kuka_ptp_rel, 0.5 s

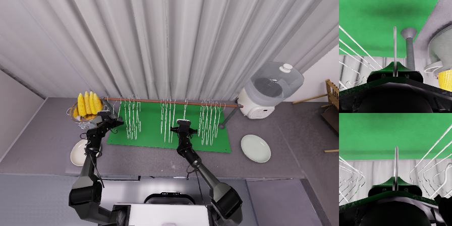R joints 35 110 -94 -53 42 70, 500 -101 170, 85 -10 -53, 11 99 0, 1. L joints 9 111 -101 -8 40 10, 537 370 160, 73 3 -69, -6 100 -1, 1. Camera 150 -9 865, 53 0 -85, 0 -100 0

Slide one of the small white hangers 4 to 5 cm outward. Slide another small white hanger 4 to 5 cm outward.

R: PTP_REL {A1 -0.10, A2 0.86, A3 -0.21, A4 0.45, A5 -0.01, A6 -0.46}
R: GRIP(0.0)
L: PTP_REL {A1 0.05, A2 1.08, A3 -0.17, A4 -0.15, A5 0.17, A6 0.01}
L: GRIP(0.0)
